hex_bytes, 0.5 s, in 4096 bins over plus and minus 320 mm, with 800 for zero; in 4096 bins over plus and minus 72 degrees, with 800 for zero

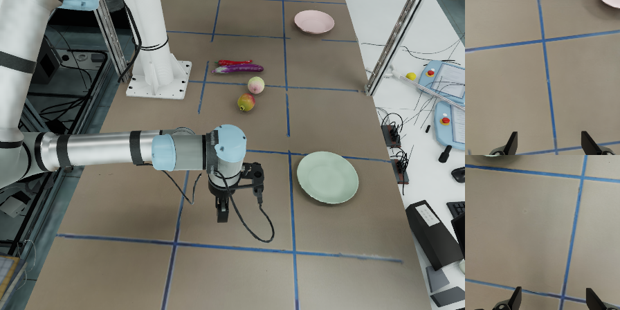R -28 798 392, -8 100 4, 6 4 -100, 88. L 141 775 1941, -3 100 1, -21 0 -98, 87. Camera 1001, 1 82 58, 100 -1 0

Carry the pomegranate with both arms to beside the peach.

800800800800800800000A389DF8948BB800919000
